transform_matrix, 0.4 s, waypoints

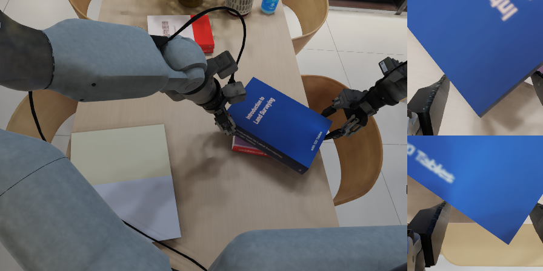R 438 -222 57, 1 47 -88, 100 -3 -1, 64. L 453 36 56, 14 -45 -88, -96 -29 0, 64. Camera 11 199 718, 52 -12 -85, -6 -99 10
right matrix: 0.031 0.999 0.011 0.438 0.882 -0.032 0.470 -0.222 0.470 -0.005 -0.883 0.057; gripper: 0.064
left matrix: 0.261 -0.956 0.136 0.453 -0.841 -0.295 -0.454 0.036 0.474 0.004 -0.881 0.056; gripper: 0.064

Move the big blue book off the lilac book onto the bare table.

right matrix: 0.011 1.000 0.005 0.434 0.870 -0.012 0.493 -0.208 0.493 -0.001 -0.870 0.093; gripper: 0.063
left matrix: 0.239 -0.962 0.134 0.448 -0.834 -0.274 -0.479 0.022 0.497 0.003 -0.867 0.093; gripper: 0.062
